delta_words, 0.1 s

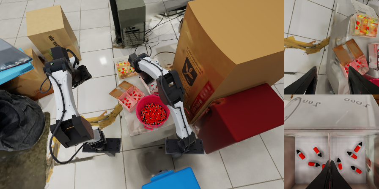R 46 852 564, 37 91 19, 48 -1 -88, 2. L -302 671 457, 11 89 44, 88 -29 37, 51. Camera 914, -2 88 47, 100 2 0

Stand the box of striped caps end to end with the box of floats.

R tipaway 0 close 2 L tipaway 0 close 1
